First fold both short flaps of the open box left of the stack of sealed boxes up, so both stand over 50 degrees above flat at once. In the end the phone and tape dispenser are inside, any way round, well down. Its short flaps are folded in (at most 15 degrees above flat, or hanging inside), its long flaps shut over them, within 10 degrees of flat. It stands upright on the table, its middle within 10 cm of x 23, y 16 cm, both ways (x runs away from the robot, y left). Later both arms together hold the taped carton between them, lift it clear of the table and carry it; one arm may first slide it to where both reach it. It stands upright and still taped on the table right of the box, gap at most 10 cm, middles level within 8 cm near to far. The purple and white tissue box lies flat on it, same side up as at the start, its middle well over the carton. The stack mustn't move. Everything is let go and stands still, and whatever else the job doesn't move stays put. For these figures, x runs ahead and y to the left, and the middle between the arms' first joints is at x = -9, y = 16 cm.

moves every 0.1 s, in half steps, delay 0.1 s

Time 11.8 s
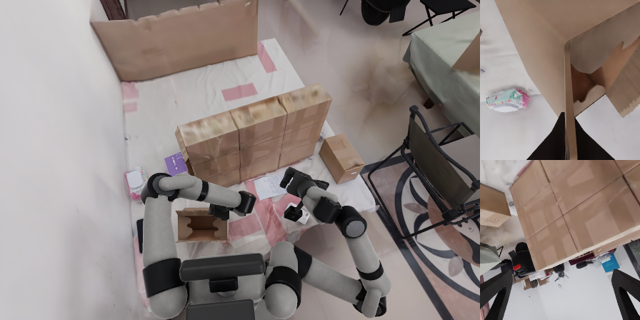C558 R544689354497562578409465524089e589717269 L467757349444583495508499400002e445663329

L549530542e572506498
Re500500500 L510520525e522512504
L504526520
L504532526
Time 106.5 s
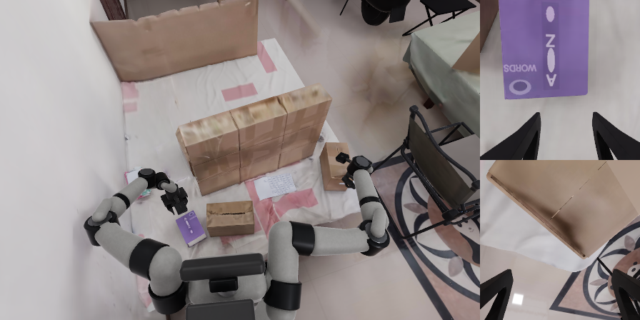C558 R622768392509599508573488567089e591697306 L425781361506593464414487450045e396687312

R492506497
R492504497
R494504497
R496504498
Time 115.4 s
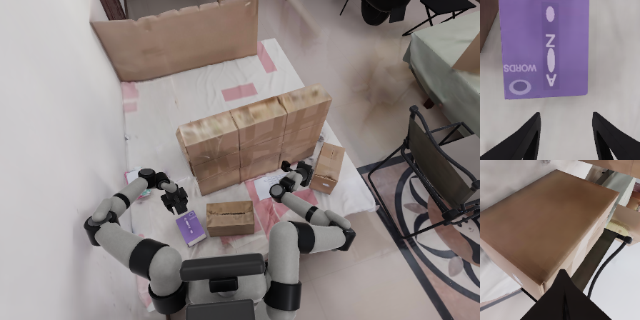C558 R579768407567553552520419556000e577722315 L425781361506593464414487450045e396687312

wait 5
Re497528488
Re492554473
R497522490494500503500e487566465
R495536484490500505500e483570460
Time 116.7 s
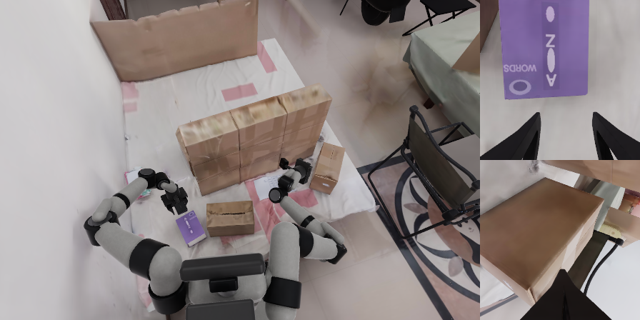C558 R577766409566551556518417553000e573737308 L425781361506593464414487450045e396687312

R515510483496506500500e450576454
R515500487498506498500e441572457
R515500487e435568460
R515504487e429564462
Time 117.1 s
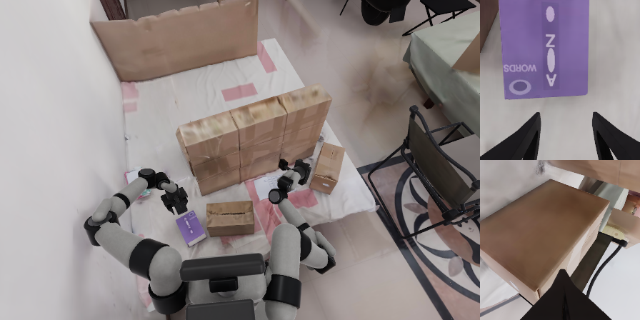C558 R577767409565552555519418554000e564749302 L425781361506593464414487450045e396687312

R517504489e425560465
R515502491e418554471
R515498493e414550475
R513500493e410544478
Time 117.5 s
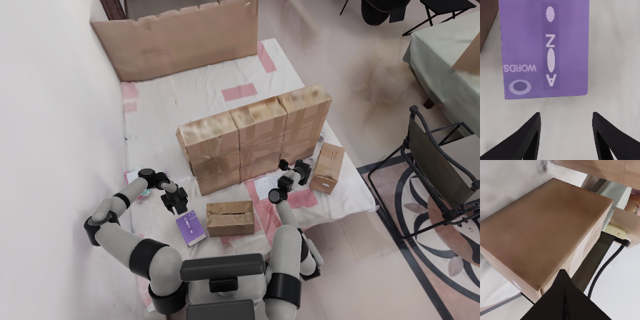C558 R577768408566553554520419555000e554756298 L425781361506593464414487450045e396687312

R513502491e405538484
R509504493e403530488
R509504493e400524493
R507506493e458510494
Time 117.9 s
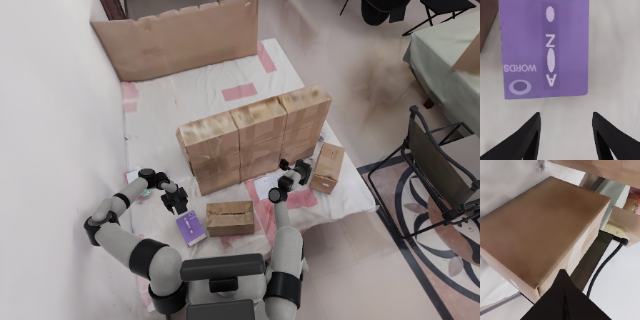C558 R577767408566552554520418554000e541762296 L425781361506593464414487450045e396687312

R506504495e456508496
R508500497e486504497
R502502498e464506499
Re500500498
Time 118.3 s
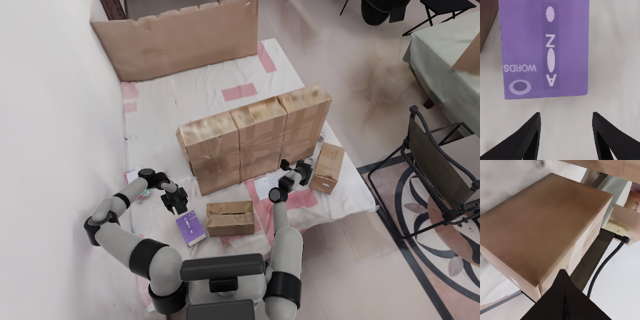C558 R578767408567552553520418554000e537763296 L425781361506593464414487450045e396687312

Re478504500
Re508498499
Re484502499
Re514498497
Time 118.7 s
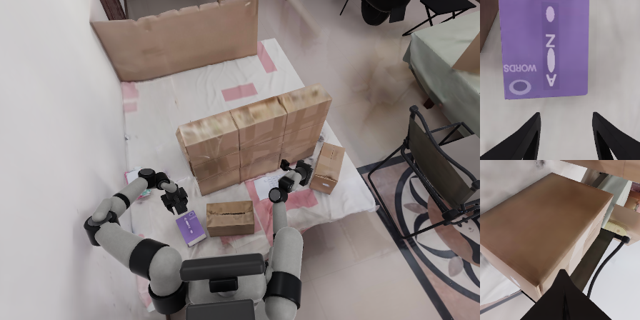C558 R578768408567552553520419555000e535763296 L425781361506593464414487450045e396687312

Re486502499
Re512498497
Re486502501
Re514498497
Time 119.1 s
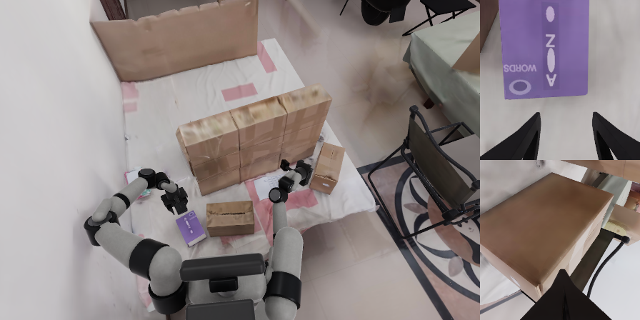C558 R578768408567552553520419555000e535763296 L425781361506593464414487450045e396687312

Re486502499
Re514498497
Re486502499
Re514498497
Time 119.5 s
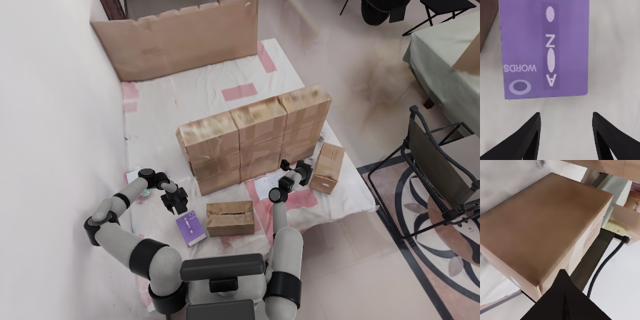C558 R578768408567552553519419555000e535763296 L425781361506593464414487450045e396687312

Re486502499
Re514498497
Re486502499
Re514498497
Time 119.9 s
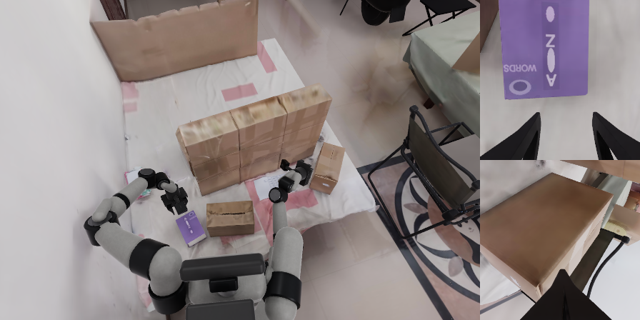C558 R578767408567552553520419555000e535763296 L425781361506593464414487450045e396687312

Re486502499
Re512498497
Re486502499
Re514498497
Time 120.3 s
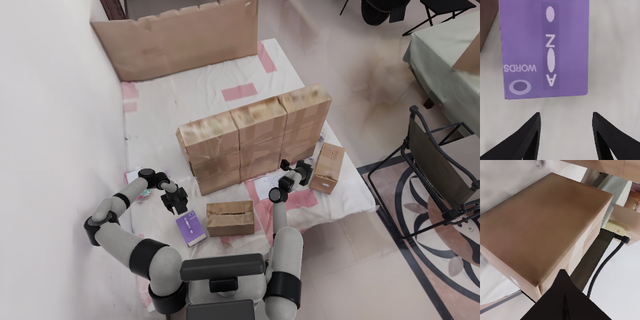C558 R578767408567552553520418554000e535763296 L425781361506593464414487450045e396687312

Re486502499
Re512498497
Re486502499
Re514498497
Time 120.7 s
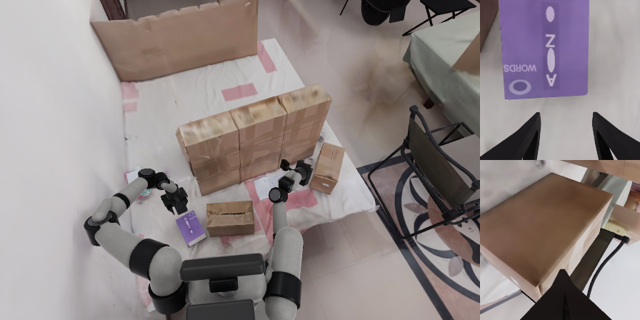C558 R578767408567552553520419555000e535763296 L425781361506593464414487450045e396687312

Re486502499
Re514498497
Re486502499
Re514498497
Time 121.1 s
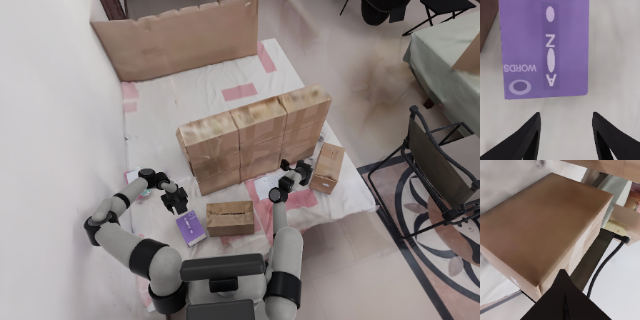C558 R578767408567552553519419555000e535763296 L425781361506593464414487450045e396687312

Re486502499
Re514498497
Re486502499
Re512498497
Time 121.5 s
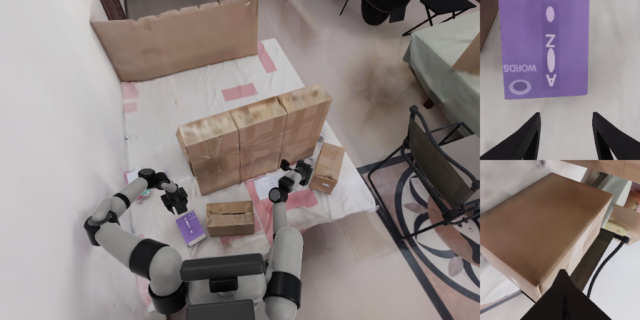C558 R578767408567552553520418554000e535763296 L425781361506593464414487450045e396687312

Re486502499
Re514498497
Re486502499
Re512498497
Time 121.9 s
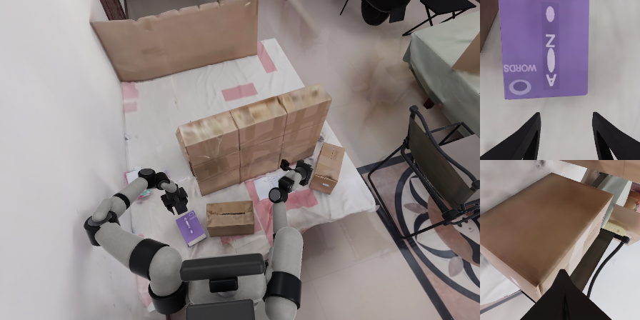C558 R578767408567552553520418554000e535763296 L425781361506593464414487450045e396687312

hold
hold
hold
hold
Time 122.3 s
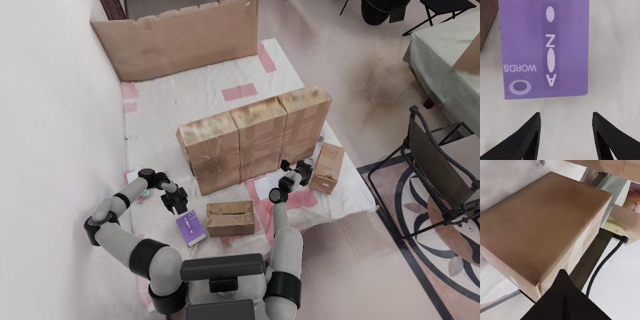C558 R579767407567551553519418554000e537763295 L425781361506593464414487450045e396687312

R506500497498496500500
R511500493498494502500
R511514493
R504536494
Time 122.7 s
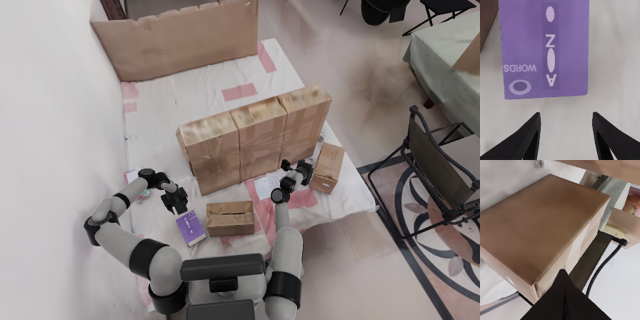C558 R580767407565552555519418555000e538763295 L425781361506593464414487450045e396687312

R500546496e511500491
R503546494e511500491
R513526493
R523510486
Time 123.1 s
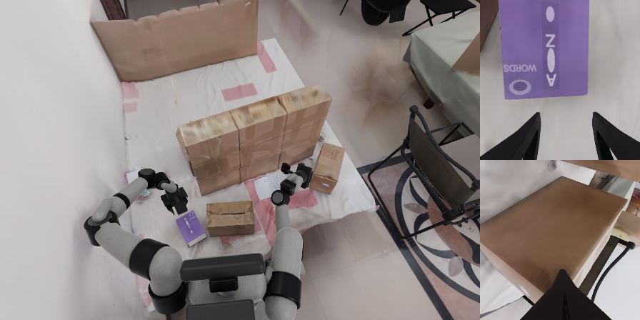C558 R580775407564554555520420556000e540763293 L425781361506593464414487450045e396687312

R534504473498502498500
R537502465500504498500
R544508460500506500500
R543512462498506502500
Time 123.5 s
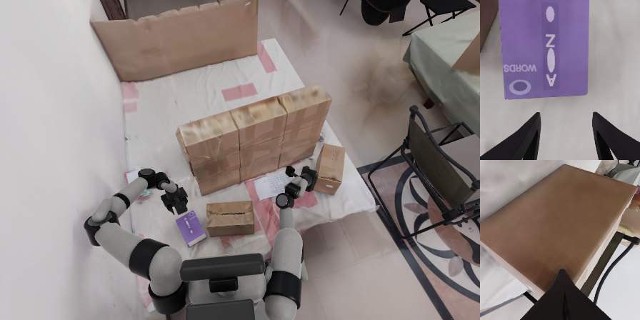C558 R587774402565554553522419555000e542764290 L425781361506593464414487450045e396687312

R547514462498506500500
R547514464498506500500
R549512466496506502500
R549508470498506502500
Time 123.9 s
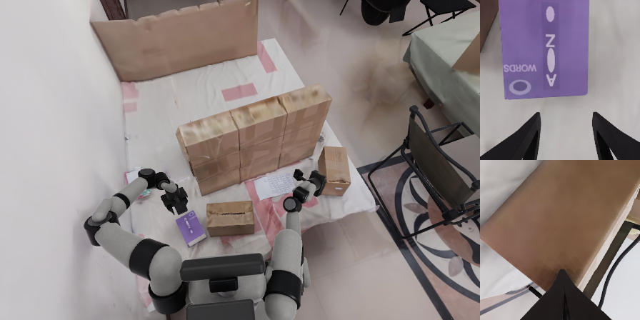C558 R596776396567555550525420554000e544764286 L425781361506593464414487450045e396687312

R548504474498506500500
R548506476498506500500
R550504478498506500500
R552504480498506502500
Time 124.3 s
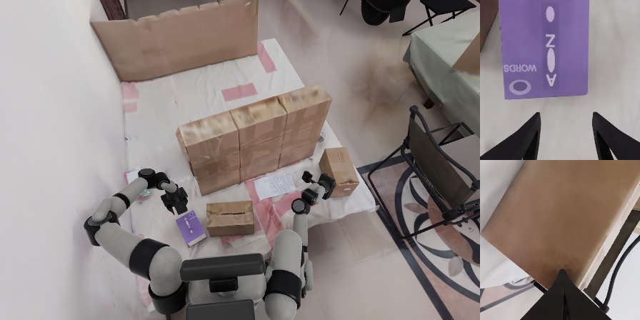C558 R605775392568556547529421553000e546763285 L425781361506593464414487450045e396687312

R533508487
R512504495
R496502498
R488498497
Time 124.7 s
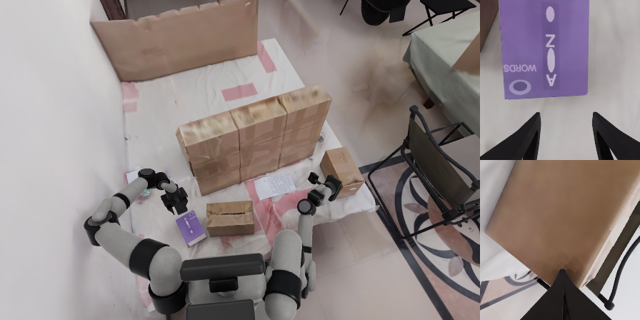C558 R609776390568557545531421553000e547763284 L425781361506593464414487450045e396687312

R488474499
R492454497
R496442498
R500440498
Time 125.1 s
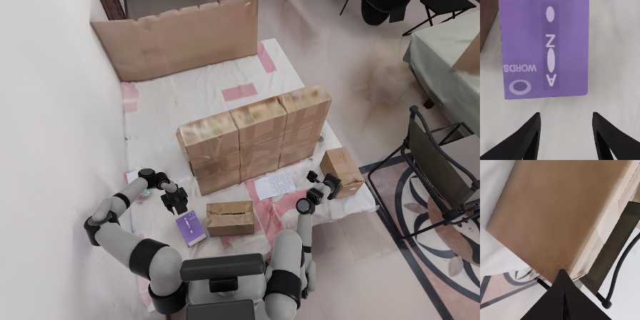C558 R607769390568558545531422554000e548762286 L425781361506593464414487450045e396687312

R519448516499504512500
R540456529498510526500
R562478547496516542500
R569502558496520552500
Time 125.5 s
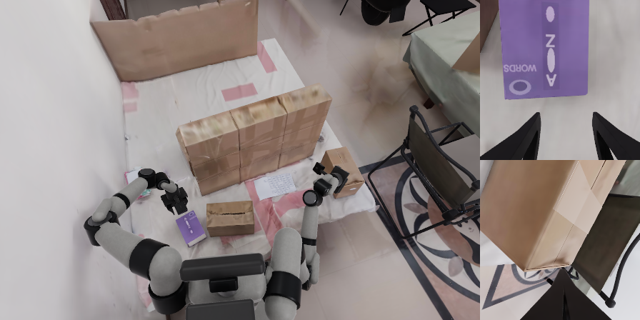C558 R614762394559571539548430553000e551758296 L425781361506593464414487450045e396687312

R560508549496518544500
R541496542501512532500
R537498533500510528500
R542504528498512528500
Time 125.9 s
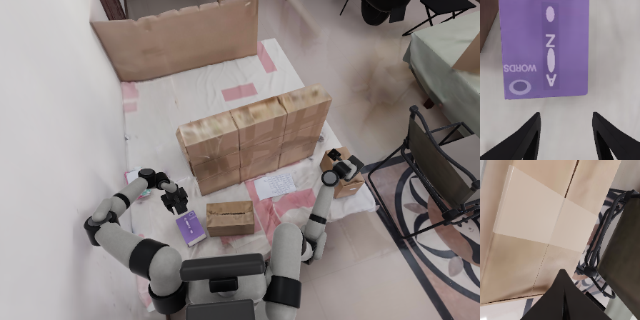C558 R624765403541586532571449548000e556748314 L425781361506593464414487450045e396687312

R536500525498510524500
R530494523500510520500
R531494519500510518500
R531496519498510518500
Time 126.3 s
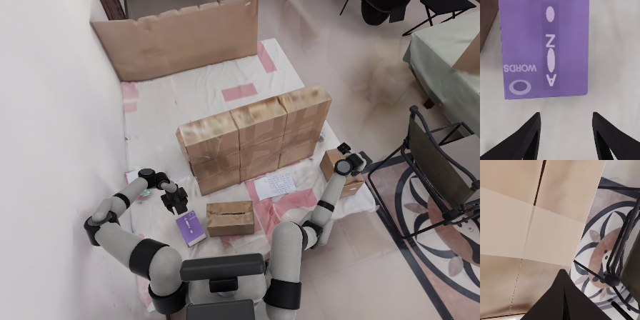C558 R630767407527592528581463545000e560735324 L425781361506593464414487450045e396687312

R533494519501510516500
R536490521503510514500
R527488514501506506500
R516482505
